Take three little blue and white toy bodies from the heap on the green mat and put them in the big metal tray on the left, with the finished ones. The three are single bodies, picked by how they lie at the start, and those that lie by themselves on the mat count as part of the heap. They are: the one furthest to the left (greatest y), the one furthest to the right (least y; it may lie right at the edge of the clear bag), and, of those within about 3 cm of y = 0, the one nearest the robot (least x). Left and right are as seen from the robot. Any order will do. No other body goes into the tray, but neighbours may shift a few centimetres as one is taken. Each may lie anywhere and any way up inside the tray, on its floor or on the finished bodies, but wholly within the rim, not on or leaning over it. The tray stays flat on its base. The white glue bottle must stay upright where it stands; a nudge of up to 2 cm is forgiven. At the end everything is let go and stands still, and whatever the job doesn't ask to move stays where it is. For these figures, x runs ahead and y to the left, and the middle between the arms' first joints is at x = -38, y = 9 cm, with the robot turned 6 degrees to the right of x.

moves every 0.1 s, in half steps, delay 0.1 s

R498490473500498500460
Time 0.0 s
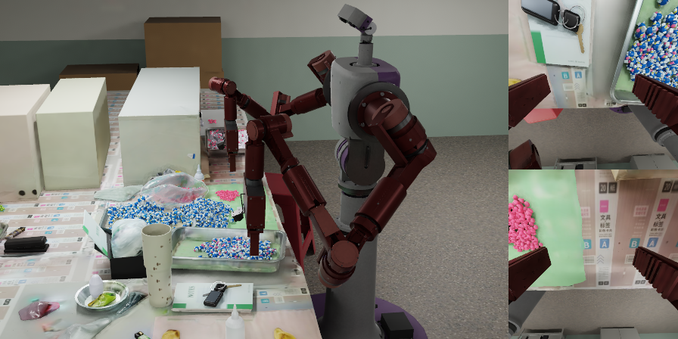C521 R478701796501600501490499599092e524673854 L499682596498600502492498600092e549666547

R495486444500496500460
R489474412499494502464
R488468393499494502478e419480431
R489466389499492502491e417470427
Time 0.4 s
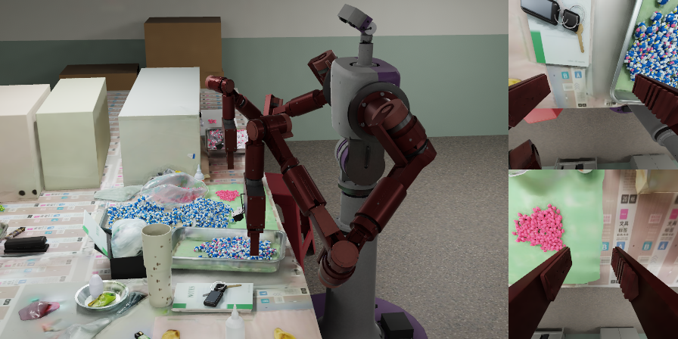C521 R477697783501600501488499599041e515674844 L499682596498600502492498600092e549666547

R486464389500492500500
R487464388500492500500
R487464385499492502500
R489466389499492502500
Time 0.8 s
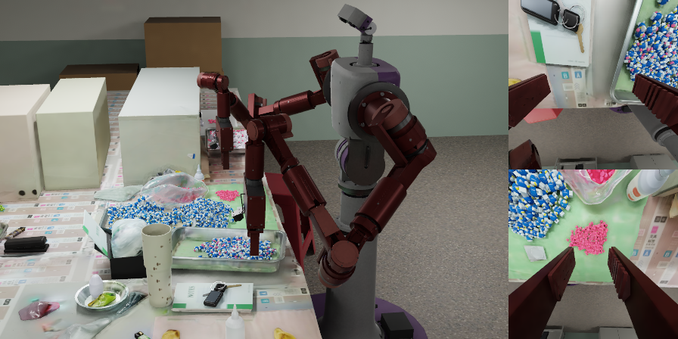C521 R473689759501600500483500599036e499668826 L499682596498600502492498600092e549666547

R491468393499492502500e452462411
R493476417499494502500e465466433
R495482441
R497494470
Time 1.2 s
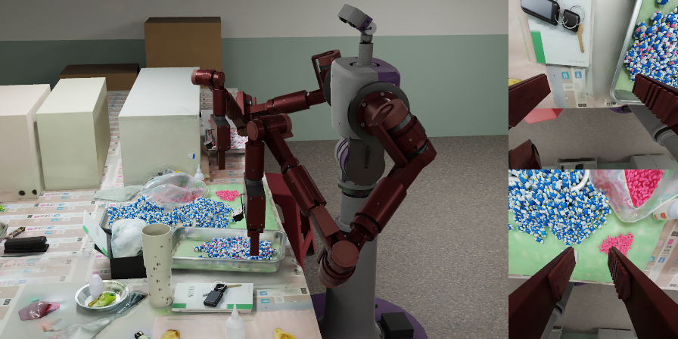C521 R471682740500600499479501598036e491662810 L499682596498600502492498600092e549666547

R501500488
R502502497
R501504498
R501504498
R503504500
hold
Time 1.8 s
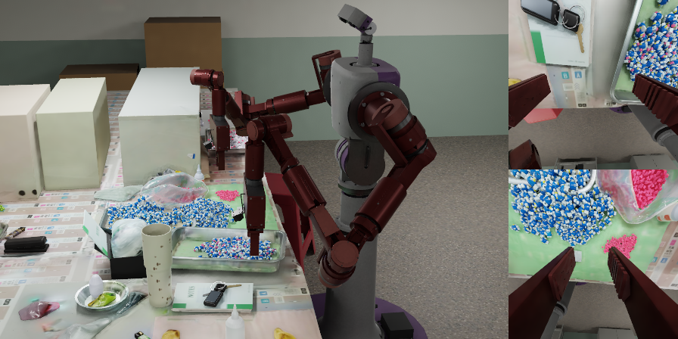C521 R471682738500600499479501598036e490662807 L499682596498600502492498600092e549666547

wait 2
R484520515500528500500
R466538529500556500500
R458550539501566498500
R458550539500568500500
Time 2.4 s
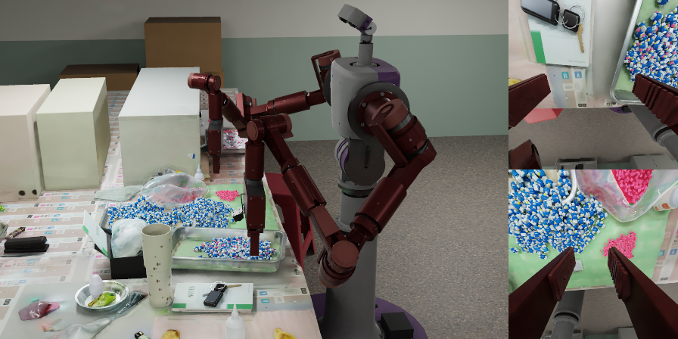C521 R465688743500600500513500599036e493666810 L499682596498600502492498600092e549666547

R461558538500572500500
R467564533500572500500
R482562521500550500500
R492560511501532498500
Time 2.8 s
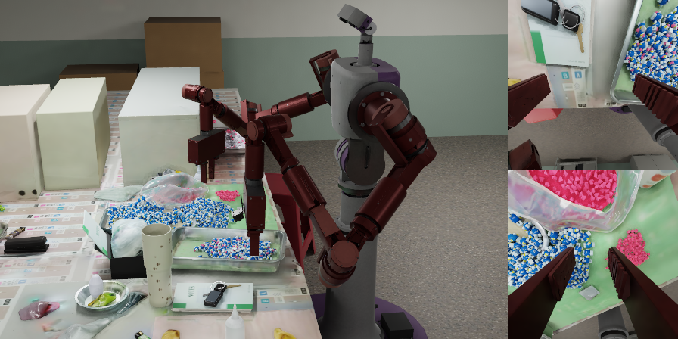C521 R458699749499600500555500584036e498672814 L499682596498600502492498600092e549666547

R496534505501516498500
R499510502
hold
hold
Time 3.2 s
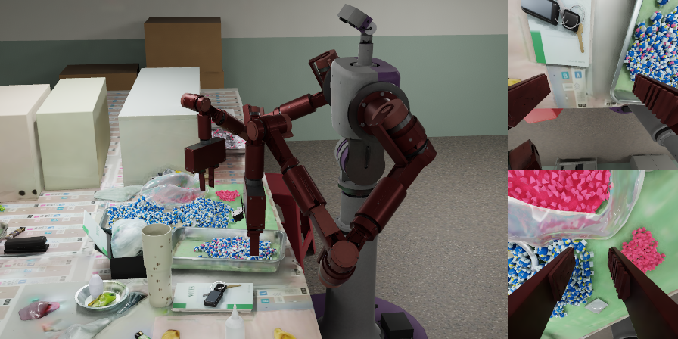C521 R458706750501600501564499577036e501676815 L499682596498600502492498600092e549666547

hold
R500520500
R501540498
R500538500
R500532500
R498516496
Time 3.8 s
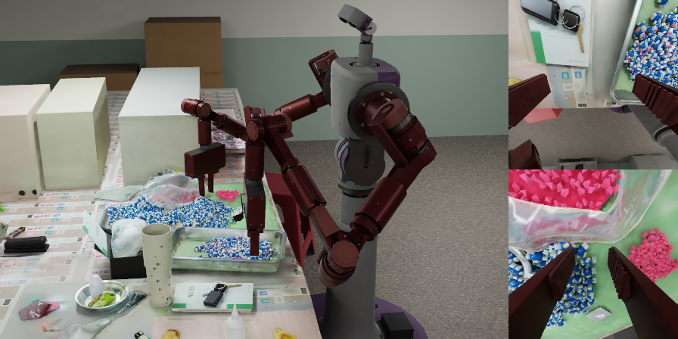C521 R457711750500600500564500577035e503677815 L499682596498600502492498600092e549666547

R495504494
R493504492
R493502492
R495502494
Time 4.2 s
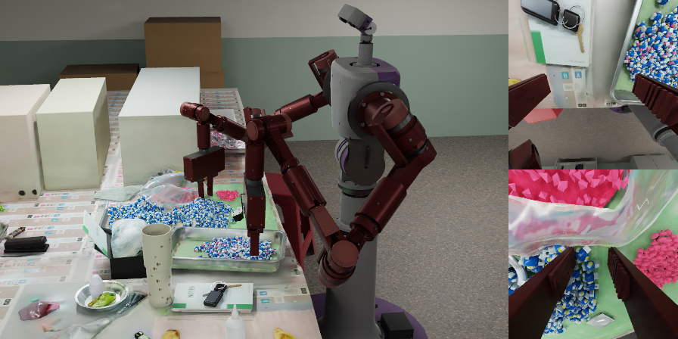C521 R456714749501600500564499577035e503678814 L499682596498600502492498600092e549666547

R495502494
R493502492
R493502492
R500504500
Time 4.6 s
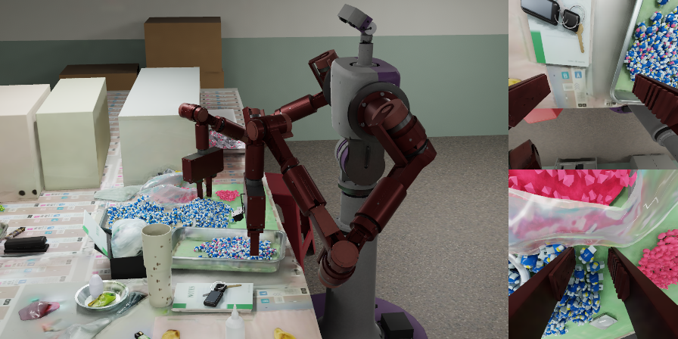C521 R456714748501600500564499577035e503678813 L499682596498600502492498600092e549666547

R505504506e513514500
R508508509e515516504
R508512509
R508512509
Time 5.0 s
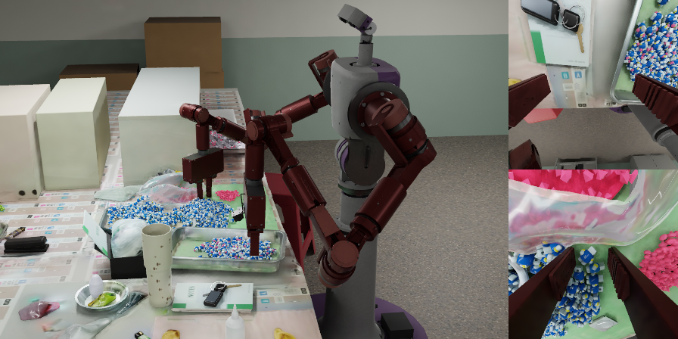C521 R456715748500600500564500577035e504679813 L499682596498600502492498600092e549666547

R509510512
R505506506
hold
hold
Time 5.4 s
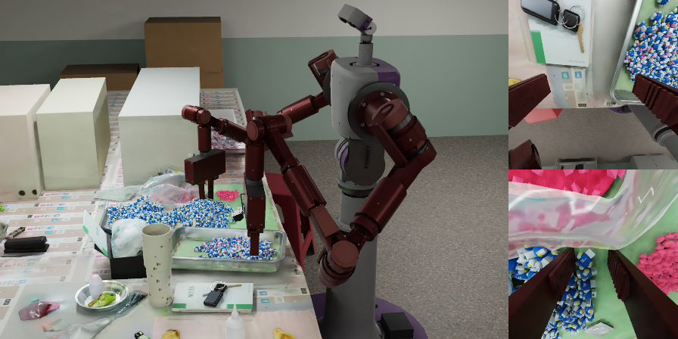C521 R457717750500600500564500577035e506680815 L499682596498600502492498600092e549666547

hold
R500500500500500500495
R500500500500500500495
R500502500500500500491
R500500500500500500491
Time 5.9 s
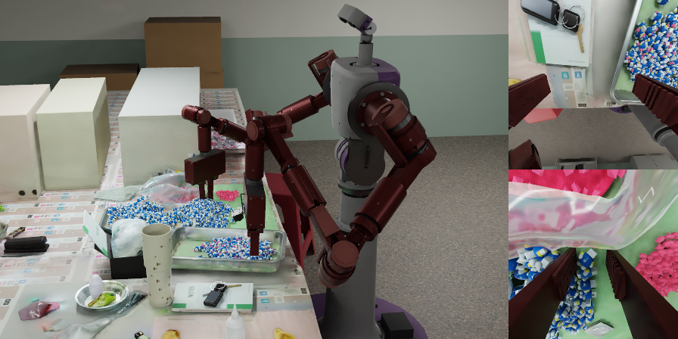C521 R457717750500600500564500577029e506680815 L499682596498600502492498600092e549666547

R500500500500500500491
R500500500500500500491
R500500500500500500491
R500500500500500500491
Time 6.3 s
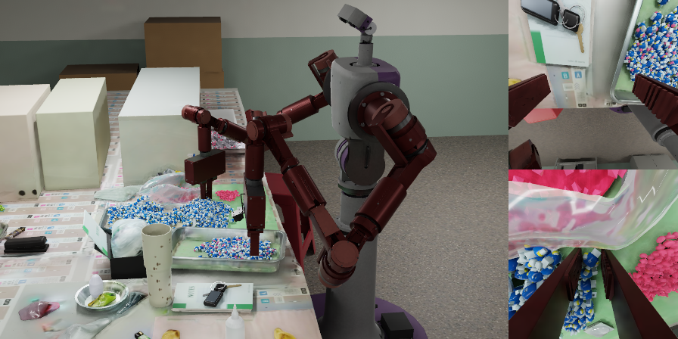C521 R457717750500600500564500577019e506680815 L499682596498600502492498600092e549666547

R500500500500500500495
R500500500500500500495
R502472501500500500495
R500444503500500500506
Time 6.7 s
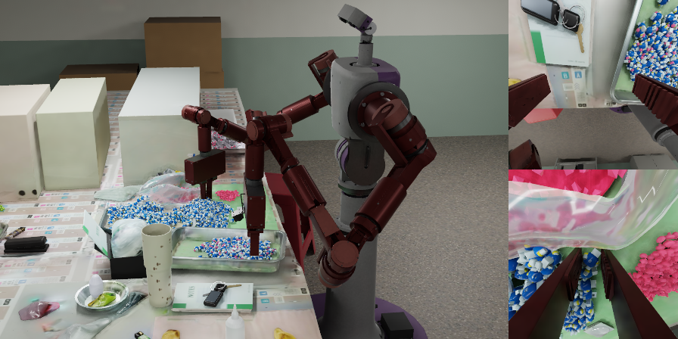C521 R458716750500600501564499577019e505679815 L499682596498600502492498600092e549666547

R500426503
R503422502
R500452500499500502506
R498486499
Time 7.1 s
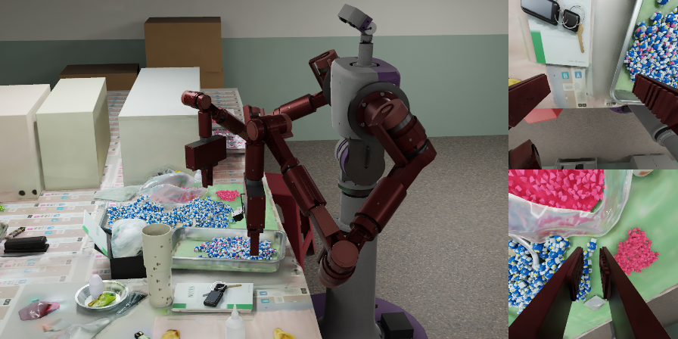C521 R458701751500600500564500577015e501675813 L499682596498600502492498600092e549666547

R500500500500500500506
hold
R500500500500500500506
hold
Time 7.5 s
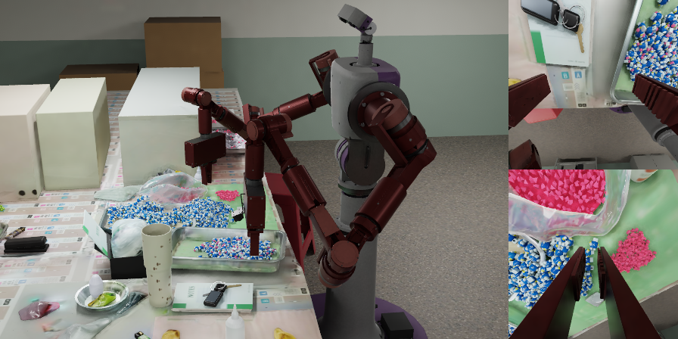C521 R458701751500600500564500577012e500675813 L499682596498600502492498600092e549666547

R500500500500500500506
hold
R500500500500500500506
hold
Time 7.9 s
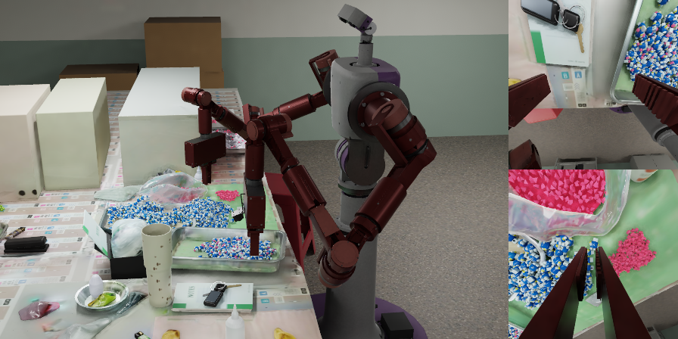C521 R458701751500600500564500577007e500675813 L499682596498600502492498600092e549666547

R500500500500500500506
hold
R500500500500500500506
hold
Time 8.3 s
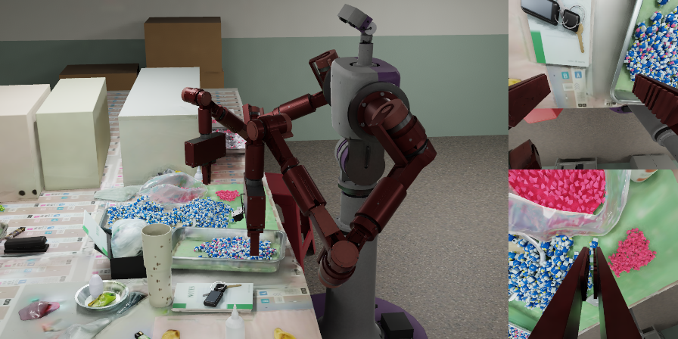C521 R458701751500600500564500577003e500675813 L499682596498600502492498600092e549666547

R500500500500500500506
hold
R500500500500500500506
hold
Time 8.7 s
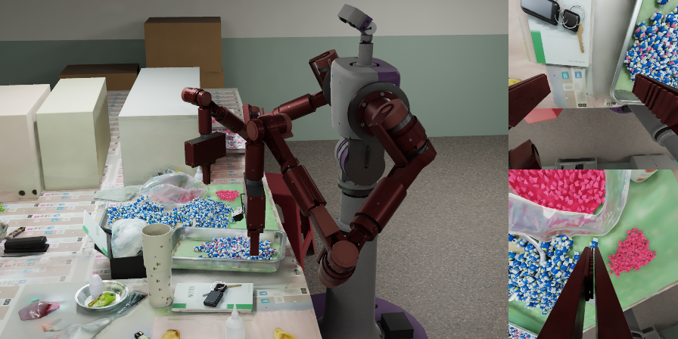C521 R458701751500600500564500577000e501675813 L499682596498600502492498600092e549666547

R503512500500516500533
R507526500500532500533
R504518501500520500514
R503506500
hold
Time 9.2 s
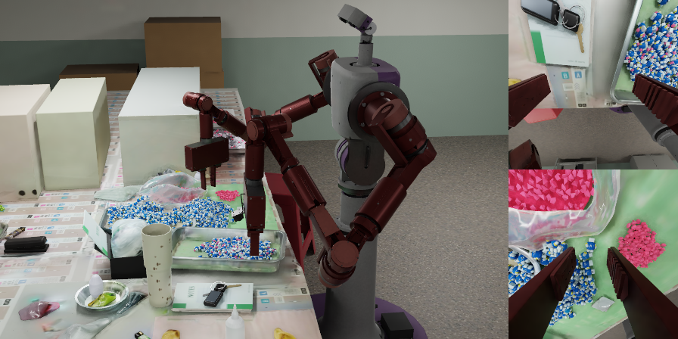C521 R459705751500600501574499567034e503678813 L499682596498600502492498600092e549666547

hold
R498522499500506500500
R498546499500510500500
R500550500500506500500
R500544500
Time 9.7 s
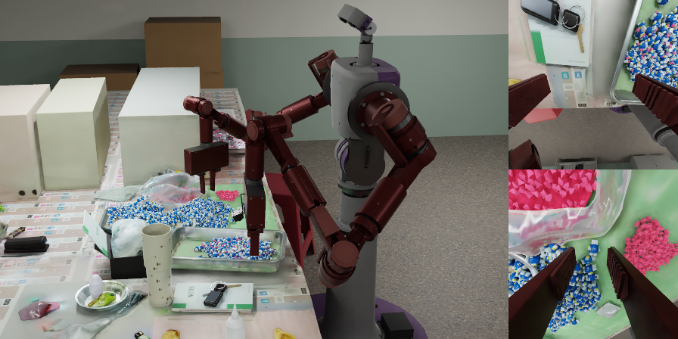C521 R458711750499600500577501564034e505680813 L499682596498600502492498600092e549666547

R502532501
R502522501
R500512500
R500504500
